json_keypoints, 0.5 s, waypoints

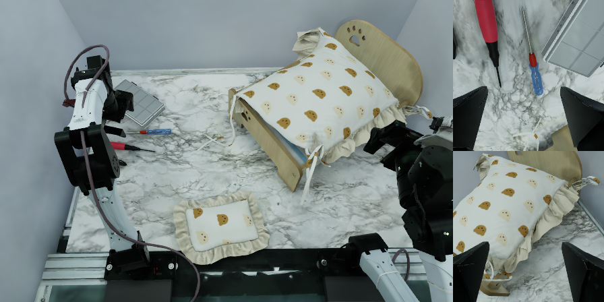R 211 -333 347, 94 -27 -19, -31 -91 -26, 92. L 438 386 123, 20 17 -97, 97 -19 17, 92. Camera -164 46 957, 50 1 -87, -1 -100 -2
{"right": {"points": [97.8, -300.6, 369.7, 228.6, -281.8, 361.5, 193.7, -384.0, 332.6]}, "left": {"points": [413.6, 365.8, 239.2, 491.8, 375.4, 132.9, 383.9, 396.1, 113.8]}}

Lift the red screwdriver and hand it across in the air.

{"right": {"points": [97.8, -300.7, 369.8, 228.6, -281.9, 361.7, 193.7, -384.1, 332.8]}, "left": {"points": [404.7, 379.8, 203.9, 467.0, 391.5, 87.6, 357.2, 412.2, 84.6]}}
